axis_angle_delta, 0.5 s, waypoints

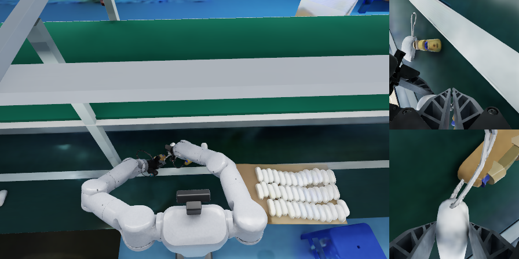R 559 127 41, 44 36 -82, 24 84 49, 30. L 472 170 54, 39 -69 -61, -33 52 -79, 2. Camera -173 9 1390, 55 -3 -83, -4 -100 0

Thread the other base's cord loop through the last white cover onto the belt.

right position: 0.0 0.1 -1.6; rotation: 1.00 -0.06 -0.03 0.4; gripper: 4.6
left position: 0.0 -0.1 -1.6; gripper: 2.8
